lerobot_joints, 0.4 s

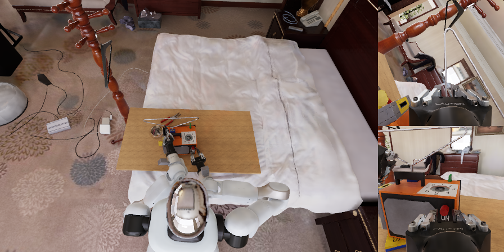R joints -8 42 -61 133 64 -2 65, 468 -9 258, 90 35 -26, 36 -93 0, 33. L joints 50 -74 6 -121 -42 -32 -63, 549 184 358, 93 36 9, 9 -45 89, 21. Camera -92 1 1411, 54 3 -84, 8 -100 2
{"right_j1.pos": -8.0, "right_j2.pos": 42.1, "right_j3.pos": -61.4, "right_j4.pos": 132.9, "right_j5.pos": 64.3, "right_j6.pos": -1.7, "right_j7.pos": 65.5, "right_grip.pos": 32, "left_j1.pos": 50.5, "left_j2.pos": -74.4, "left_j3.pos": 6.5, "left_j4.pos": -120.9, "left_j5.pos": -41.6, "left_j6.pos": -32.0, "left_j7.pos": -62.6, "left_grip.pos": 21}

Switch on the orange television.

{"right_j1.pos": -8.2, "right_j2.pos": 42.4, "right_j3.pos": -61.0, "right_j4.pos": 133.0, "right_j5.pos": 64.8, "right_j6.pos": -2.2, "right_j7.pos": 66.0, "right_grip.pos": 0, "left_j1.pos": 58.1, "left_j2.pos": -76.8, "left_j3.pos": 10.9, "left_j4.pos": -126.3, "left_j5.pos": -31.7, "left_j6.pos": -32.3, "left_j7.pos": -64.8, "left_grip.pos": 22}
